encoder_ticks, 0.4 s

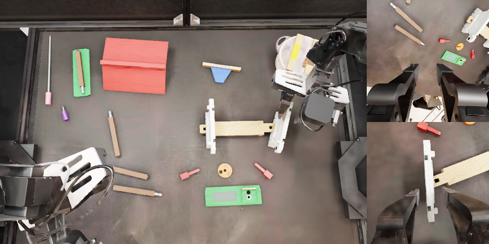R joints -50 1 34 25 72 -134, 140 -240 91, -47 16 -87, 30 95 1, 31. L joints -4 -16 19 4 72 57, -1 141 243, 0 -31 -95, 49 -83 27, 23. Camera 4 -1 705, 20 1 -98, -1 -100 -1
1482,2056,2439,2335,2862,521,31,2003,1863,2260,2090,2863,2701,23

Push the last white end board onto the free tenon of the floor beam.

1500,2074,2456,2343,2834,511,30,2003,1863,2260,2090,2863,2701,24
